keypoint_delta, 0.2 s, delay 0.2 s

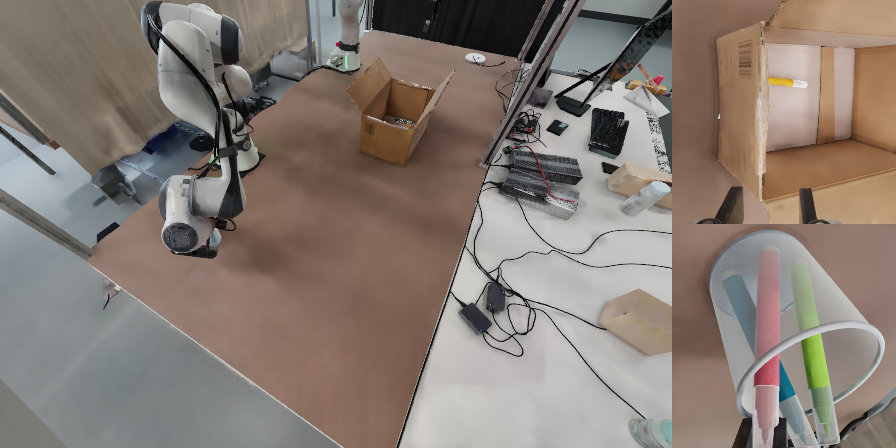R -443 732 547, -28 69 67, -94 -35 -4, 15. L 389 464 1357, -25 85 -47, -40 -53 -75, 34. Camera 849, -1 82 58, 100 1 0

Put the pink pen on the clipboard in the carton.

R500479506487494499514504500 L500500500498498496502503503
